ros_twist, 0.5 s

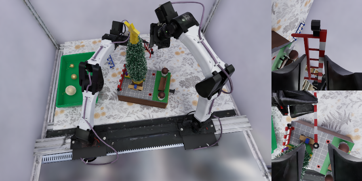R 385 -103 292, 57 20 -79, 0 -97 -24, 47. L 475 -69 205, 11 -91 -40, 44 -31 84, 34. Camera -167 44 881, 46 -3 -89, -11 -99 -2

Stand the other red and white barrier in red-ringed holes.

right_twist: {linear: {x: 0.004, y: 0.006, z: 0.000}, angular: {x: 0.01, y: -0.01, z: 0.00}}
right_gripper: {position: 0.047}
left_twist: {linear: {x: 0.000, y: -0.001, z: 0.000}, angular: {x: -0.01, y: 0.00, z: 0.01}}
left_gripper: {position: 0.000}
